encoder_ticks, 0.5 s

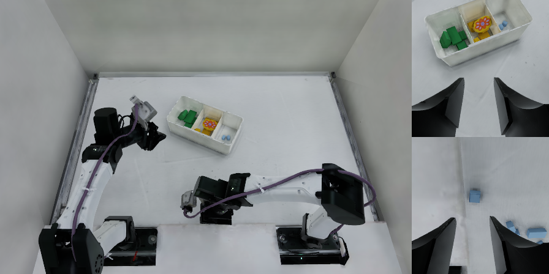R joints 75 93 59 -39 -5 -15, 70 -6 56, -3 30 -95, 100 2 -2, 44. L joints -1 61 46 -15 44 22, 305 193 217, 61 -71 -36, -75 -66 2, 41. Camera -173 42 969, 52 -1 -86, -1 -100 0
2907,3106,2716,1601,1986,1880,44,2034,2745,2574,1875,2546,2293,41

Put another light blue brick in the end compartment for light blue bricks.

2914,3141,2641,1754,1998,1906,44,2034,2745,2574,1875,2546,2293,40
